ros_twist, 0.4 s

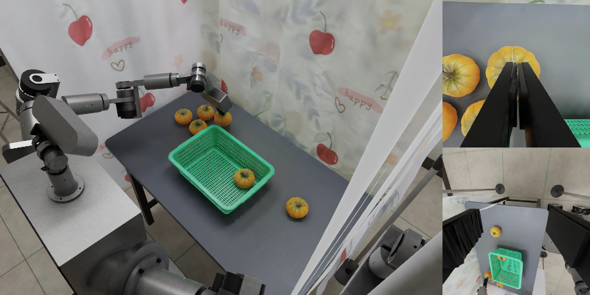R 283 -519 398, 28 0 -96, -96 -4 -28, 72. L 632 251 113, 38 -1 -92, 0 -100 2, 2. Camera -75 -477 1065, 45 47 -76, 72 -69 0

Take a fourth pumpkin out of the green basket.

right_twist: {linear: {x: 0.000, y: 0.000, z: 0.000}, angular: {x: 0.00, y: 0.00, z: 0.00}}
right_gripper: {position: 0.072}
left_twist: {linear: {x: -0.002, y: 0.029, z: -0.055}, angular: {x: 0.03, y: 0.02, z: 0.07}}
left_gripper: {position: 0.000}
